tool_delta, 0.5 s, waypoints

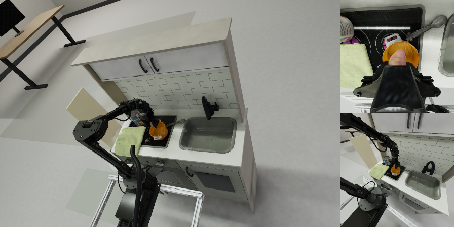R -357 668 592, -5 100 4, 94 6 -34, 32. Camera 754, -28 70 66, 93 37 0

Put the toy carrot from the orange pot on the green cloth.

R482407507489528538484
